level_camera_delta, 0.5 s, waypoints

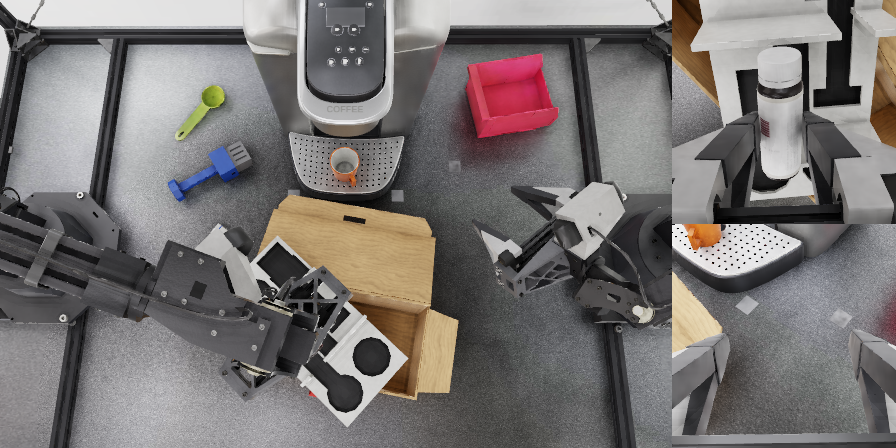R 203 664 207, -55 49 68, 78 1 63, 67. L -62 631 45, 1 99 10, 70 -8 71, 22. Camera 815, -2 96 27, 100 2 0

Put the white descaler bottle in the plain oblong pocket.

R500500500500500500501 L510500503501496501490
